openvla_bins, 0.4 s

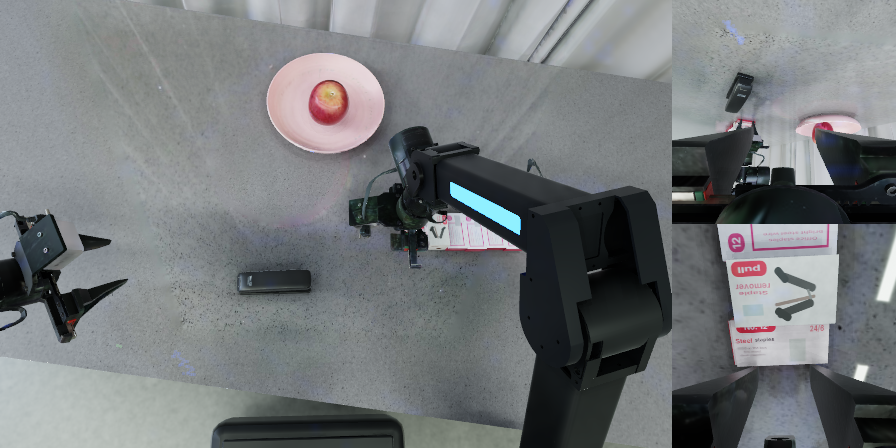R 117 12 747, -7 33 94, -1 94 -33, 40. L -305 53 562, 62 -14 77, -51 -82 27, 60. Camera 715, 6 -33 -94

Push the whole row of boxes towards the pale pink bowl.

128 128 128 128 128 128 120 128 128 128 128 128 128 181
